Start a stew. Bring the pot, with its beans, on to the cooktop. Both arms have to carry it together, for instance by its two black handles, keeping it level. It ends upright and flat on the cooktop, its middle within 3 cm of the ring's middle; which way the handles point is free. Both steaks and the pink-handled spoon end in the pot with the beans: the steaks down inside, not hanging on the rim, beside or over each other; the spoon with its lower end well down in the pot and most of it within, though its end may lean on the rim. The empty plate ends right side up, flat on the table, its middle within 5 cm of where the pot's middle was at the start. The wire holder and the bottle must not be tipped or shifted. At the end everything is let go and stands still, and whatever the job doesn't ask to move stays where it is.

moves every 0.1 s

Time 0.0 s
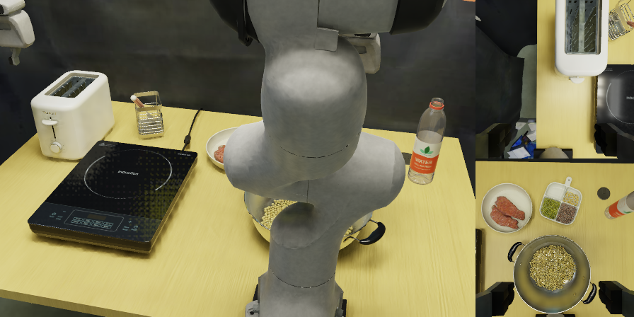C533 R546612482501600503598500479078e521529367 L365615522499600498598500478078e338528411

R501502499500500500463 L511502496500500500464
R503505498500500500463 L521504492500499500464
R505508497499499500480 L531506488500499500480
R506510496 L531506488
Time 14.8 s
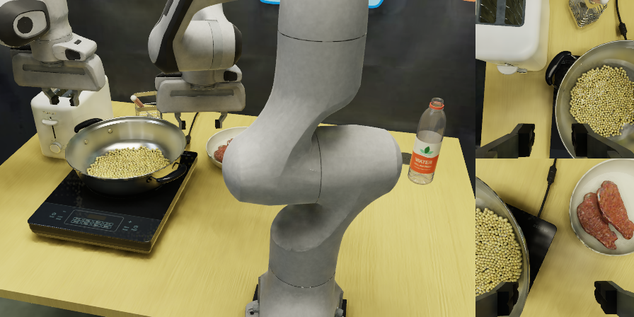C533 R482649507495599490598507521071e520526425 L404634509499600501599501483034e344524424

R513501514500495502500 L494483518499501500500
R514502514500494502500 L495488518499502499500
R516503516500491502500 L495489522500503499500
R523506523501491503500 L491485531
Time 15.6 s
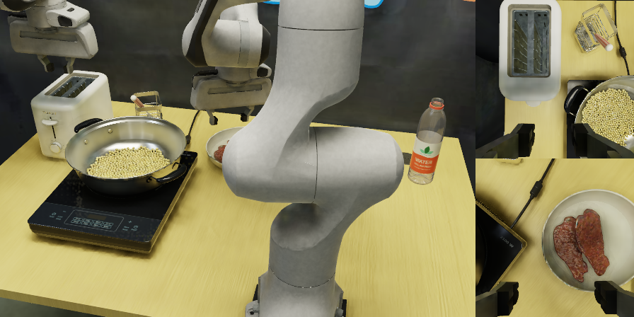C533 R498655523491599490589513545071e525531437 L397623529499600500598501478034e347522433

R519512520501491503500 L492487527500502499500
R511506512501494502500 L496491517
R508505509500495502500 L497494512
R507505509500494501500 L498494510500501500500
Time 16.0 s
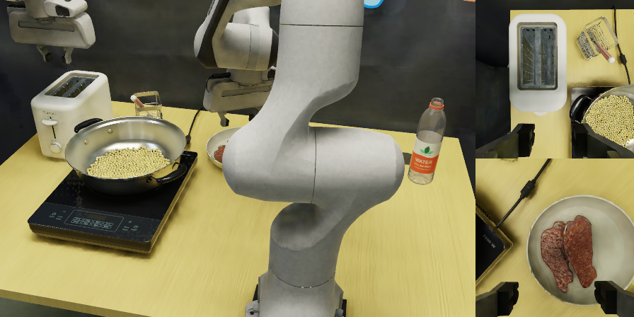C533 R504659529489599490584515553071e527534443 L394620536500600500597500476034e348522437

R510507511500495502500 L497493514
R509506509500496501500 L497494511
R505503506501497501500 L499496505
R503502505501497501500 L500497501
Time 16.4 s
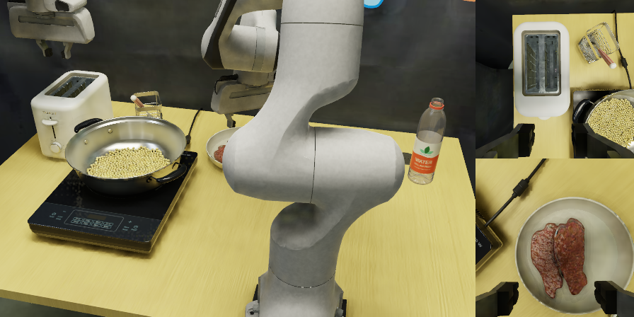C533 R507661532488599490581515557071e529537446 L394619539500600500597500476034e348522439

R504503504 L501498500
R504503505500498501500 L500498500
R503502505500497501500
R504502505
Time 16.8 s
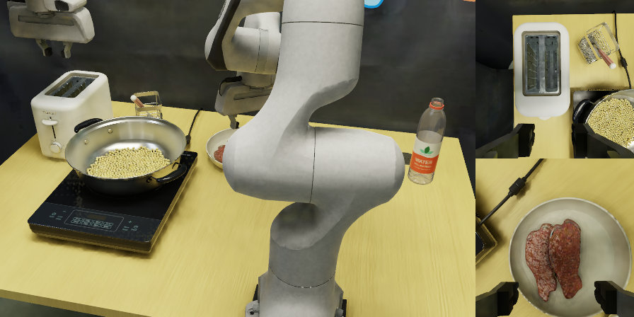C533 R509663534487599490579516560071e530538448 L393619540500600500597500476034e348522439

R503501503500498501500
hold
hold
R499498500
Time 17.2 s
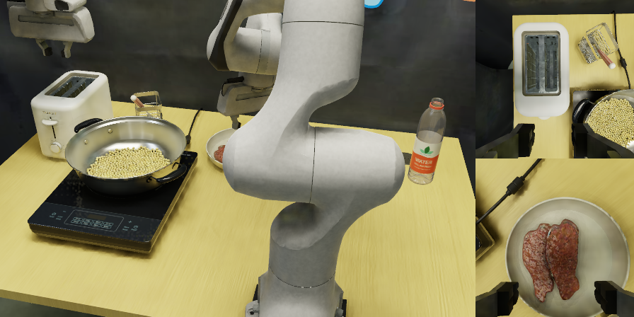C533 R510664535487599490578516561071e530539449 L394619539500600500597500476034e348522438

hold
hold
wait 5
R495508505500501500500
R491516511
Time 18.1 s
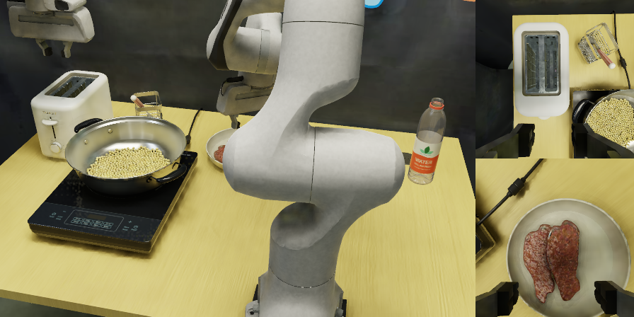C533 R508665536486599490578517560071e530539450 L394619539500600500597500476034e348522438

R490522513500502499500
R494522511
R498517506
R499516504
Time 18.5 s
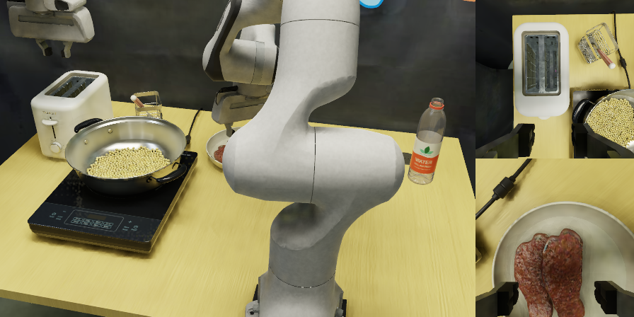C533 R506672539487599490579517559071e529545456 L394619539500600500597500476034e348522438

R500518502
R500518502
R500518502
R500516502
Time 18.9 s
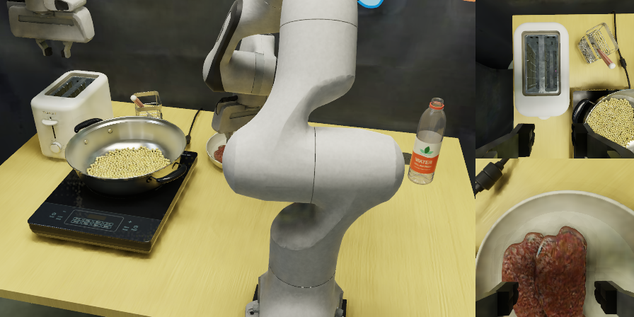C533 R506679539487599490579517559071e529548460 L394619539500600500597500476034e348522438

R500511502
R500509502
R500508502
R500510502
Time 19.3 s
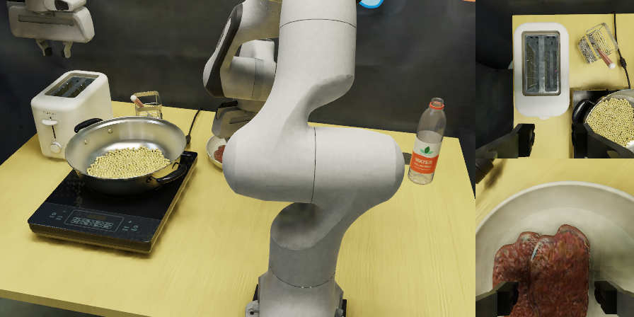C533 R506683539487599490579517559071e529550461 L394619539500600500597500476034e348522438

R500509502
R501507502
R501506502
R500506502
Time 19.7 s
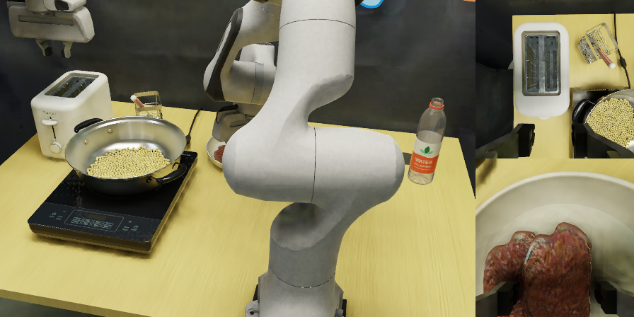C533 R506685539487599490579517559071e530552463 L394619539500600500597500476034e348522438

R500505502
R500504501500500500495
R500503501500500500495
R500503501500500500491
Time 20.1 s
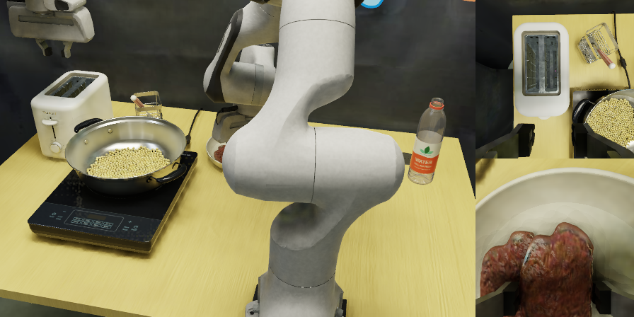C533 R506686539487599490579517559062e530552463 L394619539500600500597500476034e348522438

R500503502500500500491
R500503501500500500495
R500502501500500500491
R500502500500500500495
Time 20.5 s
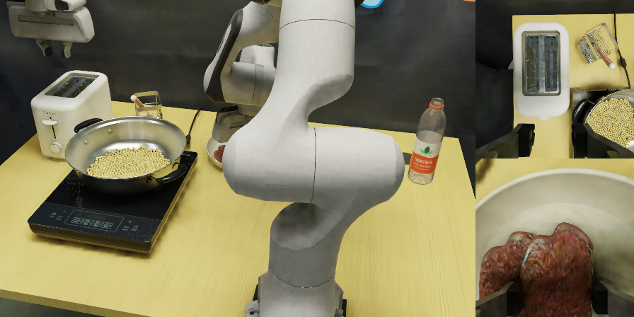C533 R506686539487599490579517559057e530553463 L394619539500600500597500476034e348522438

R500502500500500500495
R500502500500500500495
R500502500500500500506
R494491497501500499500
R488481493
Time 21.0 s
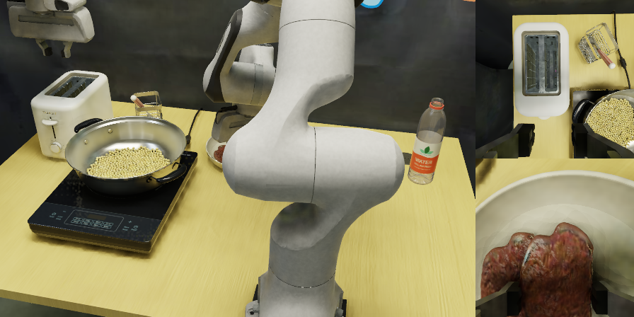C533 R505684539487599490579516559057e529551462 L394619539500600500597500476034e348522438

R480463487501500498500
R477452484501500497500
R476450484501500497500
R476453484502500498500
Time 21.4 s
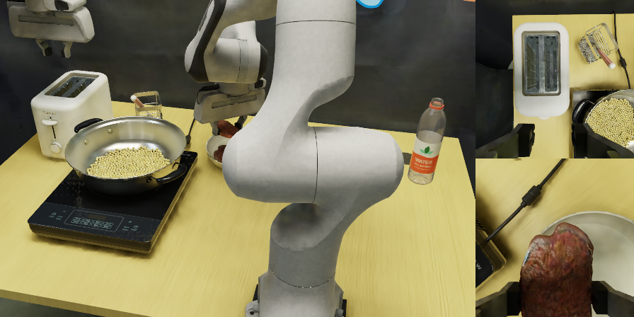C533 R494666533490599492579513560057e524540450 L394619539500600500597500476034e348522438

R474459483502501498500
R473462481501501498500
R472471481501500498500
R476479484
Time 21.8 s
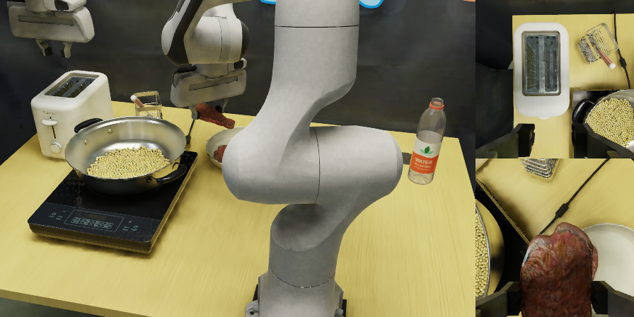C533 R483652527492600495579510560057e521533439 L394619539500600500597500476034e348522438

R478486484501501498500
R476487484
R473488483501500498500
R473492483501500498500
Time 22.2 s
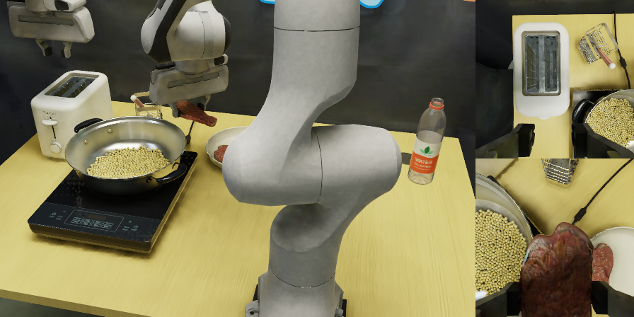C533 R472647520494600495580508560057e518530434 L394619539500600500597500476034e348522438

R474496483
R473497483501500498500
R473497483502500498500
R473498483502501498500
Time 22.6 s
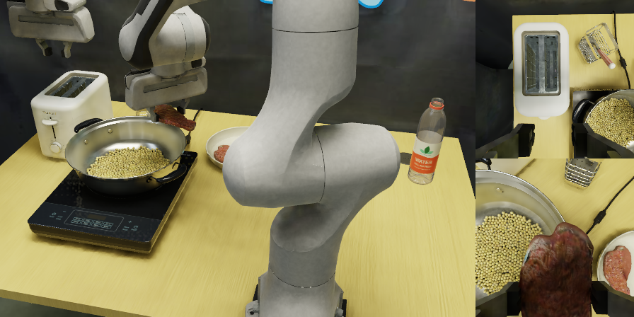C533 R460646513496600497580505560057e515530432 L394619539500600500597500476034e348522438

R473499483
R474499484501500498500
R473499485
R472499484502501498500
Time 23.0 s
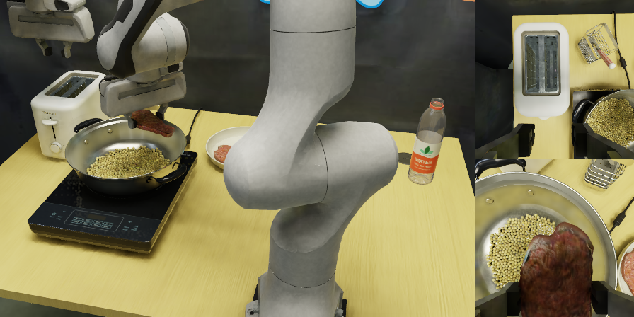C533 R448646506498600498580503560057e512530431 L394619539500600500597500476034e348522438

R472502485
R473505485502500498500
R476514488
R480520490
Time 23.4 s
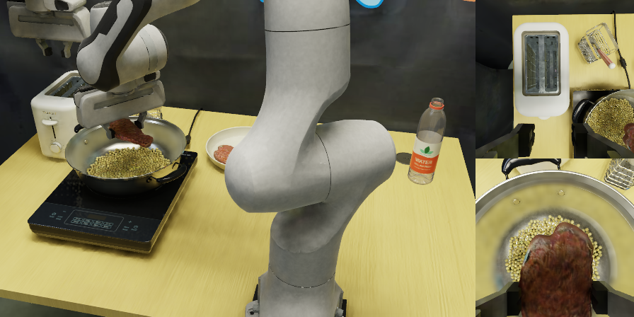C533 R437650500499600499580501560057e508532433 L394619539500600500597500476034e348522438

R488528495
R494530498
R499518501
R499514501
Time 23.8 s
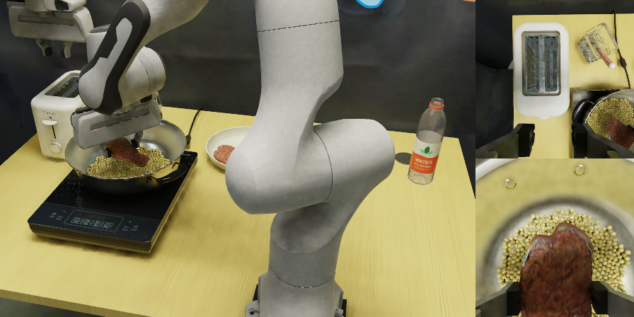C533 R435661498499600499580501560057e504537439 L394619539500600500597500476034e348522438

R499513501
R499519500
R500515501
R500508502
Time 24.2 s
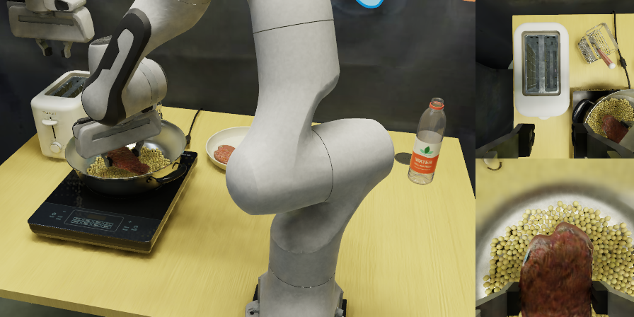C533 R435667498499600499580501560057e503539443 L394619539500600500597500476034e348522438

R500506501
R499508501
R500507501
R500506501
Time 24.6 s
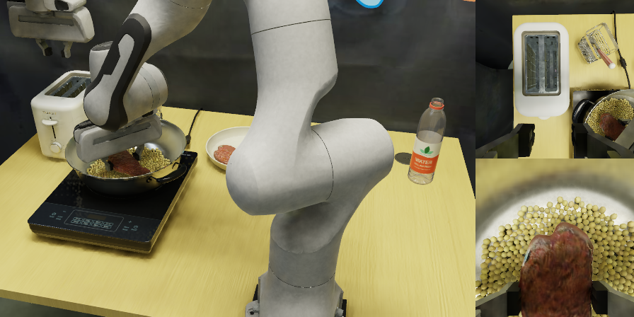C533 R435670499499600499580501560057e502541444 L394619539500600500597500476034e348522438

R500506500
R499506501
R499502501
hold
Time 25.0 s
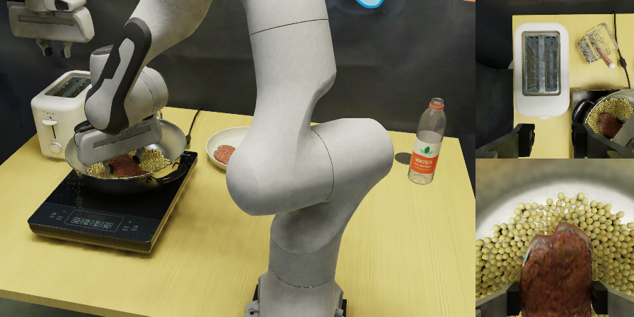C533 R435672499499600499580501560057e501542445 L394619539500600500597500476034e348522438

hold
hold
hold
R501499500501500499517
R501499500500500499517
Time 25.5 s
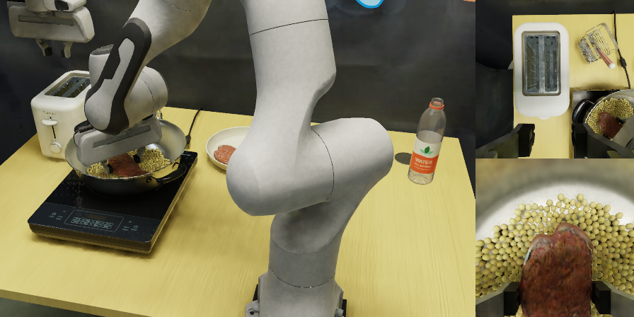C533 R435672499500600500580500560068e501541444 L394619539500600500597500476034e348522438

R502486500499499499512
R504474501
R508455502497497498500
R512449501495496498500
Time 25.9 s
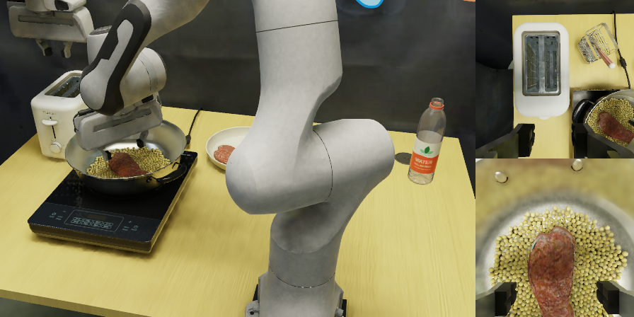C533 R437659499502600498578500562074e505536439 L394619539500600500597500476034e348522438

R519458505495496498495
R525472508496496498495
R530491509496497499491
R531497509497498499491
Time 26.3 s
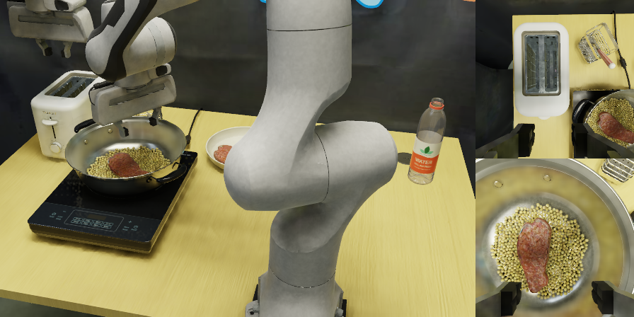C533 R448648503505600493575501566059e511531433 L394619539500600500597500476034e348522438

R532499509497498499495
R531500509497497499500
R531500510498497499495
R532501510498498499493
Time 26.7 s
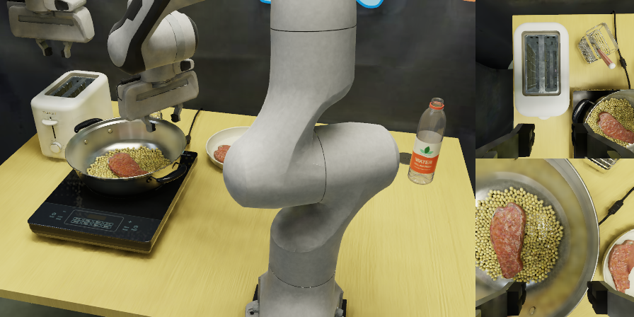C533 R461648508507599489573502568051e514530433 L394619539500600500597500476034e348522438

R532501509498497499495
R531500510497497499506
R531501510498498499500
R531501510498498499500
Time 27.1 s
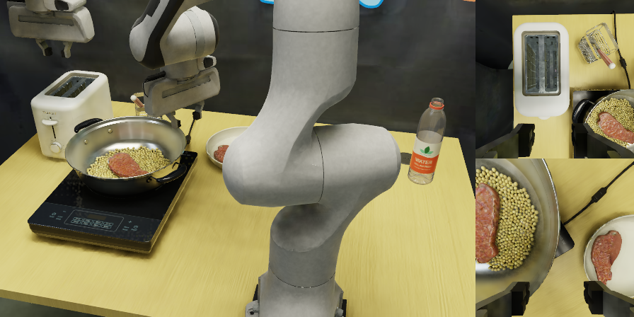C533 R474649512509599486571503571050e517530433 L394619539500600500597500476034e348522438

R531504510498497499500
R532505510497497498500
R531509510497497498500
R529512511497497499500
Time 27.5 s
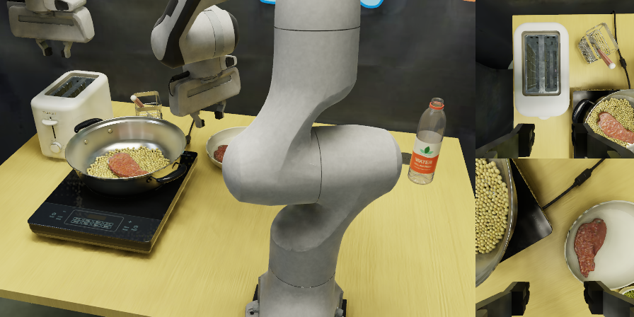C533 R488651516512598483568504573050e520531435 L394619539500600500597500476034e348522438

R528514511498497499500
R527514511498497499500
R515510507
R512510506499499499500
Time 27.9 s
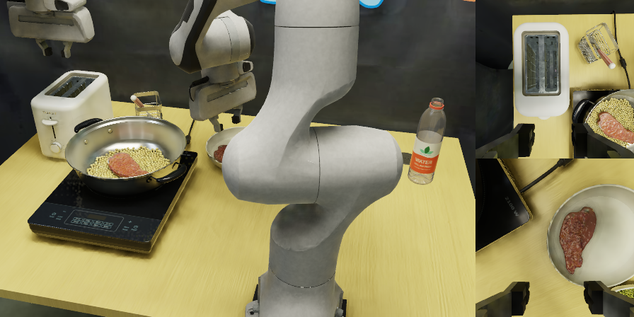C533 R497656519514597481566505575050e522533440 L394619539500600500597500476034e348522438

R512510505
R515512505499499499500
R511510505
R507507504499498500500
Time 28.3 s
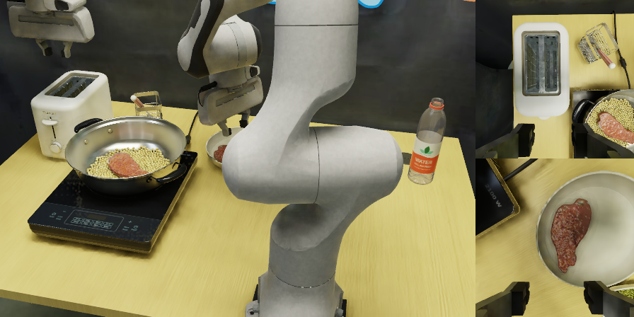C533 R502660521515597480565506576050e523534443 L394619539500600500597500476034e348522438

R506506504
R506506503
R506506503499499499500
R505506503
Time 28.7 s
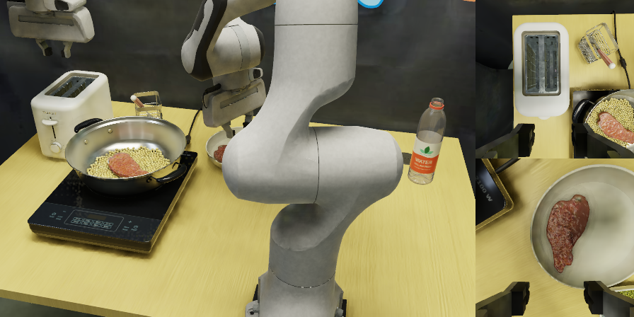C533 R504662521516597479564506576050e523535444 L394619539500600500597500476034e348522438

R505506503
R505505503
R503503501
hold
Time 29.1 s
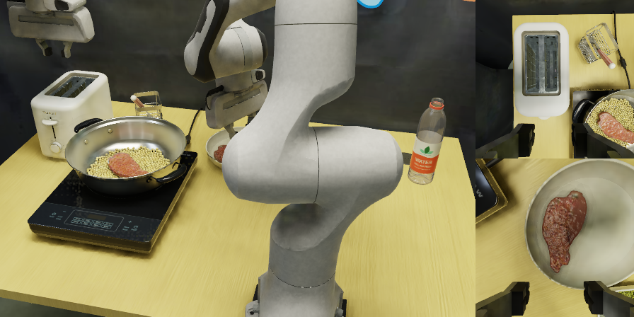C533 R506663522516596479564506576050e524536446 L394619539500600500597500476034e348522438

hold
hold
R500511501
R500521501
R501529502499499500500
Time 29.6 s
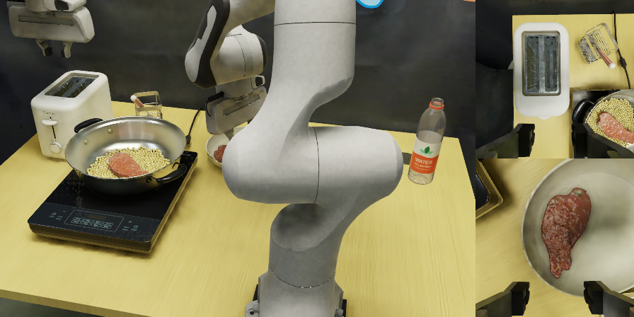C533 R506668522516596479564507577050e524538448 L394619539500600500597500476034e348522438

R501529503
R500516503
R500513501
R500513501
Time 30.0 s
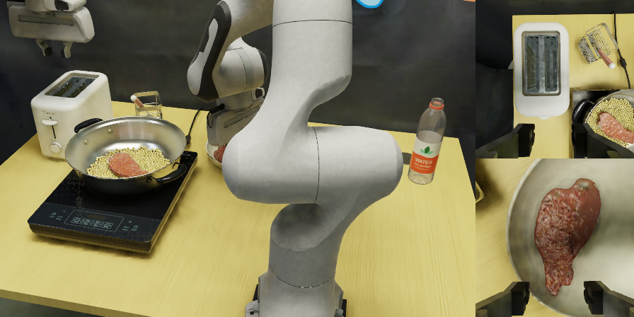C533 R506676522516596478563507577050e523543453 L394619539500600500597500476034e348522438

R500512501
R500513501
R500509501
R500509501
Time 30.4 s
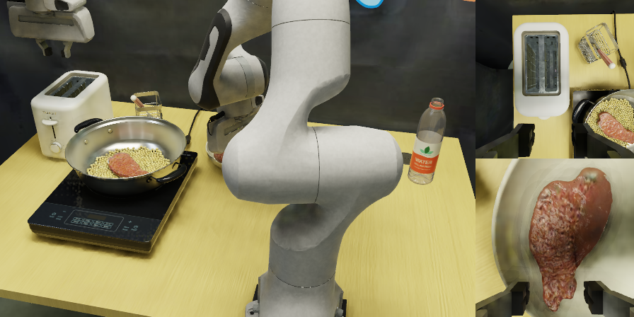C533 R506681522516596478563507577050e523545456 L394619539500600500597500476034e348522438

R500509501
R500507502
R500508501
R500507501
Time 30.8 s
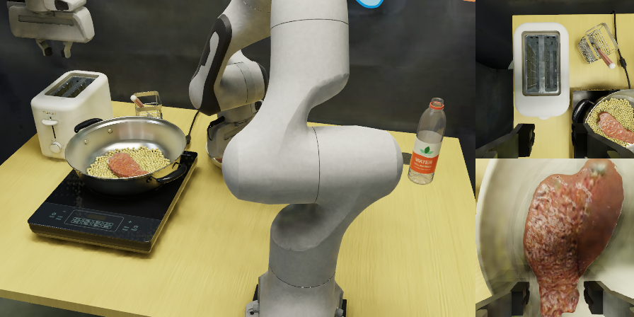C533 R506684522516596478563507577050e523547458 L394619539500600500597500476034e348522438

R501505501
R500504501
R500505501
R500505501
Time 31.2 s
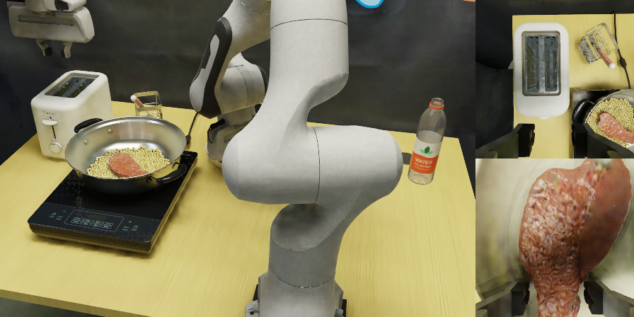C533 R506686523516596478563507577050e523548459 L394619539500600500597500476034e348522438

R500503501501500500495
R500503500500500500495
R500502499500500500491
R500501500500500500491
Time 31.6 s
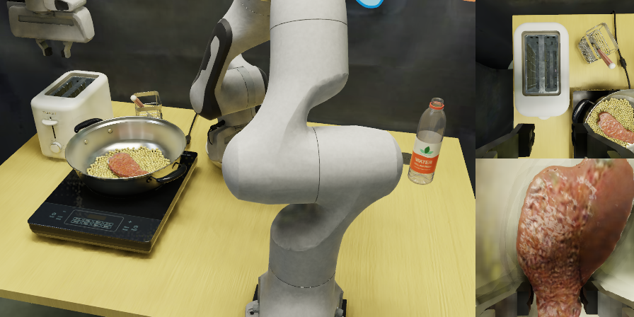C533 R506686523516596478563507577040e523548459 L394619539500600500597500476034e348522438

R500500500500500500495
R500500500500500500491
R500500500500500500495
R496487498500500500495
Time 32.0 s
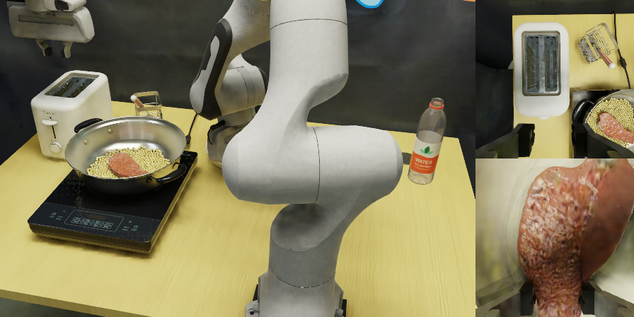C533 R506686523516596479563507577038e523547458 L394619539500600500597500476034e348522438

R492474496500500500495
R485454492500500500506
R482446490
R481444489
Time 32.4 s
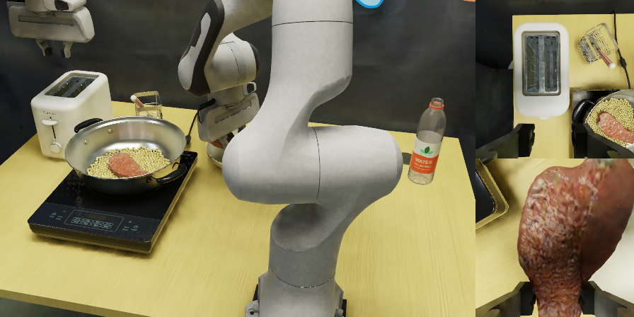C533 R500668520516596479563506578038e522539448 L394619539500600500597500476034e348522438

R482446489
R477455487
R472462485
R470476484
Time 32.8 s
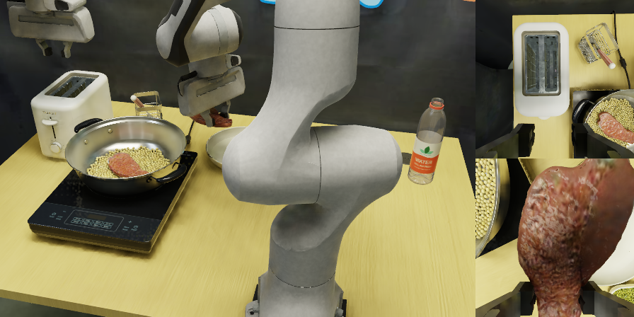C533 R489650515516596479563506578038e520531436 L394619539500600500597500476034e348522438

R472483485
R472491485
R470494484
R468497484
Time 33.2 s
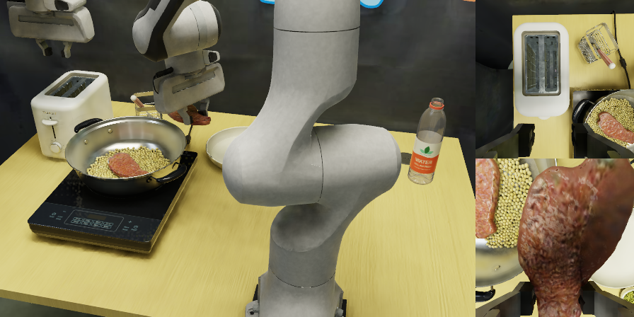C533 R477646509516596479563506578038e517530433 L394619539500600500597500476034e348522438

R469499484
R469499485
R469500485
R468500486
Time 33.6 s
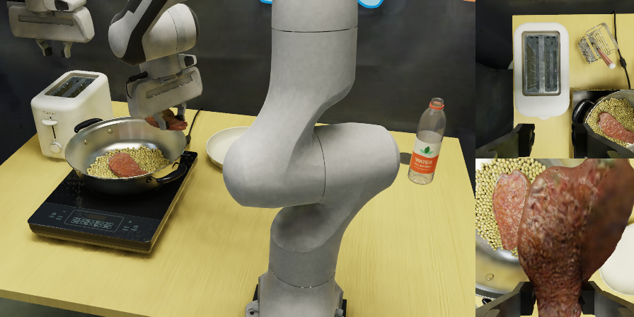C533 R463646503516597479563506578038e514530432 L394619539500600500597500476034e348522438

R468500486
R468500486
R469500485
R469504486
